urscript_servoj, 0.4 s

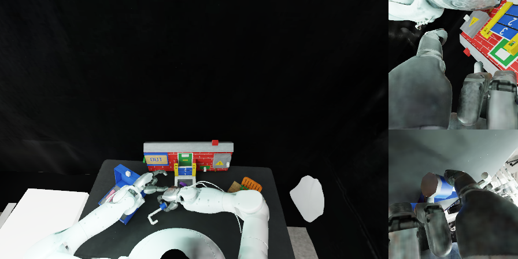R joints 89 -17 -28 84 -86 -8 -3, 388 115 73, -16 35 -92, -81 -58 -8, 28, tips -52 -73 199, -49 -110 198, -26 -72 102, -8 -80 92, 10 -88 83. L joints 41 -64 34 111 -73 -15 -5, 455 104 232, 17 -86 -48, 98 18 3, 65, tips -53 60 196, -52 137 196, -23 77 100, -6 82 91, 13 89 80. Camera -47 -36 1183, 68 -1 -73, 2 -100 3
servoj([1.5521, -0.2978, -0.4844, 1.4622, -1.5085, -0.1436, -0.0478]) # right
rq_move(181) # right
set_thumb([-0.052, -0.073, 0.199]) # right
set_index([-0.049, -0.110, 0.198]) # right
set_middle([-0.026, -0.072, 0.102]) # right
set_ring([-0.008, -0.080, 0.092]) # right
set_little([0.010, -0.088, 0.083]) # right
servoj([0.7227, -1.1117, 0.5975, 1.9353, -1.2710, -0.2562, -0.0826]) # left
rq_move(87) # left
set_thumb([-0.053, 0.060, 0.196]) # left
set_index([-0.052, 0.137, 0.196]) # left
set_middle([-0.023, 0.077, 0.100]) # left
set_ring([-0.006, 0.082, 0.091]) # left
set_little([0.013, 0.089, 0.080]) # left

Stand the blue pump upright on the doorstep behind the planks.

servoj([1.4377, -0.5956, -0.3626, 1.3937, -1.2786, -0.2787, 0.3447]) # right
rq_move(201) # right
set_index([-0.049, -0.111, 0.198]) # right
rq_move(82) # left
set_thumb([-0.053, 0.061, 0.196]) # left
set_index([-0.052, 0.136, 0.196]) # left
set_ring([-0.006, 0.082, 0.090]) # left
